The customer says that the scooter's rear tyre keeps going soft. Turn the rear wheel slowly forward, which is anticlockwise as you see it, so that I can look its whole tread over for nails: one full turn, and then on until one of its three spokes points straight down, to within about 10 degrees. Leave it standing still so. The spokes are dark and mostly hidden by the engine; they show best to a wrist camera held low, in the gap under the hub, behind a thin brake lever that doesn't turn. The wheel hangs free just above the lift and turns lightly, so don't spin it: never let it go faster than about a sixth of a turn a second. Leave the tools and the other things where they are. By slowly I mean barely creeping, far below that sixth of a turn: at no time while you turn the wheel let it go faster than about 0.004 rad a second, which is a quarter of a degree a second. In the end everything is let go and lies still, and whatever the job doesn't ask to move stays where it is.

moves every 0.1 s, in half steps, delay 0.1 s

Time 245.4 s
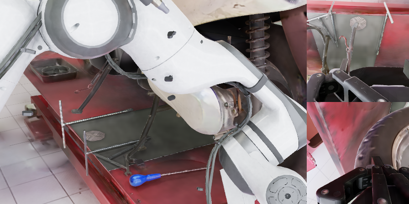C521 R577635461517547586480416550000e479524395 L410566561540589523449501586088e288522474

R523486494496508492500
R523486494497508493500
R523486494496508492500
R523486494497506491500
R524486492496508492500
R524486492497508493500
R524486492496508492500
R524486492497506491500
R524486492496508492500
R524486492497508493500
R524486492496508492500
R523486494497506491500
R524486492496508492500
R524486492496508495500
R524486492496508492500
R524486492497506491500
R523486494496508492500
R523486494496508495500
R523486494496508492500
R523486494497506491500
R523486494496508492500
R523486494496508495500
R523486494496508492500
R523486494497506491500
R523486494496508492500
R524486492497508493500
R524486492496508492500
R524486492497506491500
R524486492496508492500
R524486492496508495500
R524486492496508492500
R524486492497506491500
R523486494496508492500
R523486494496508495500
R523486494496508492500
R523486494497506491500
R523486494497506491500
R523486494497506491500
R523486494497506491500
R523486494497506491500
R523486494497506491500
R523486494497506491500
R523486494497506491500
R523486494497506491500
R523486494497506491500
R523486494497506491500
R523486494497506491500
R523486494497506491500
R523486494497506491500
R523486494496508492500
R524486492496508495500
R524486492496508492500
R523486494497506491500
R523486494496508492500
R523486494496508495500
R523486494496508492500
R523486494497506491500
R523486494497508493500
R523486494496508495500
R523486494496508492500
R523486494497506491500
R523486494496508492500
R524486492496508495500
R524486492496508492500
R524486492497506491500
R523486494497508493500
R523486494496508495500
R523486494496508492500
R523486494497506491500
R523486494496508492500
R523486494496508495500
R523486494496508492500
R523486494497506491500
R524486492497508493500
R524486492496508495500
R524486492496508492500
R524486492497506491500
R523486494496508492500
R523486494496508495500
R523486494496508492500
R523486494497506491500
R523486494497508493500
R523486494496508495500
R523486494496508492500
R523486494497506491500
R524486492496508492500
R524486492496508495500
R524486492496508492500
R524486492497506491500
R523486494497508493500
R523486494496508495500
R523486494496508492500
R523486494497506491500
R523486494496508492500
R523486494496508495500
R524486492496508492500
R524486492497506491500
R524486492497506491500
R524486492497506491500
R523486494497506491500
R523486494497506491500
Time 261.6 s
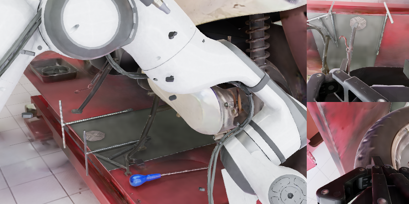C521 R577634460517547586480416550000e479523393 L410566561540589523449501586088e288522474

R523486494496508492500
R523486494496508492500
R523486494496508492500
R523486494496508492500
R523486494496508492500
R523486494496508492500
R523486494496508492500
R523486494496508492500
R523486494496508492500
R523486494497508493500
R523486494496510495500
R523486494497508493500
R523486494496508492500
R523486494497508493500
R523486494496510495500
R523486494497508493500
R523486494496508492500
R523486494497508493500
R523486494496508495500
R523486494497508493500
R523486494496508492500
R523486494497508493500
R524486492496508495500
R524486492497508493500
R524486492496508492500
R523486494497508493500
R523486494496508495500
R523486494497508493500
R523486494496508492500
R524486492497508493500
R524486492496508495500
R524484492497508493500
R524484492496508492500
R523486494497508493500
R523486494496508495500
R523486494497508493500
R523486494496508492500
R523486494497508493500
R523486494496508495500
R523486494497508493500
R523486494496508492500
R523486494497508493500
R523486494496508495500
R524486492497508493500
R523486494496508492500
R523486494497508493500
R524486492496508495500
R524484492497508493500
R524484492496508492500
R523486494497508493500
R523486494496508495500
R523486494497508493500
R523486494496508492500
R523486494497508493500
R523486494496508495500
R523486494497508493500
R523486494496508492500
R523486494496508492500
R523486494496508492500
R523486494496508492500
R523486494496508492500
R523486494496508492500
R523486494496508492500
R523486494496508492500
R523486494496508492500
R523486494496508492500
R523486494496508492500
R523486494496508492500
R523486494496508492500
R523486494496508492500
R523486494496508492500
R524486492496508495500
R523486494496508492500
R523486494496508492500
R523486494497508493500
R523486494496508495500
R523486494497508493500
R523486494496508492500
R524486492496508492500
R524486492496508495500
R524486492496508492500
R524486492496508492500
R523486494496508492500
R523486494496508495500
R523486494497508493500
R523486494496508492500
R523486494496508492500
R524486492496508495500
R524486492496508492500
R523486494496508492500
R523486494497508493500
R523486494496508495500
R523486494497508493500
R523486494496508492500
R523486494496508492500
R523486494496508495500
R524486492496508492500
R523484494496508492500
R524484492496508492500
R524486492496508495500
R523486494497508493500
R523486494496508492500
R523486494497508493500
R523486494496508495500
R523486494497508493500
R523486494496508492500
R523486494497508493500
R523486494496508495500
R523486494497508493500
R523486494496508492500
R523486494496508492500
R524486492496508495500
R524484492496508492500
R523484494496508492500
R523486494497508493500
R523486494496508495500
R523486494497508493500
R523486494496508492500
R523486494496508492500
R523486494496508492500
R523486494496508492500
R523486494496508492500
R523486494496508492500
R523486494496508492500
R523486494496508492500
R523486494496508492500
R523486494496508492500
R523486494496508492500
R523486494496508492500
R523486494496508492500
R523486494496508492500
R523486494497508493500
R523486494496508495500
R523486494497508493500
R523486494496508492500
R523486494497508493500
R523486494496508495500
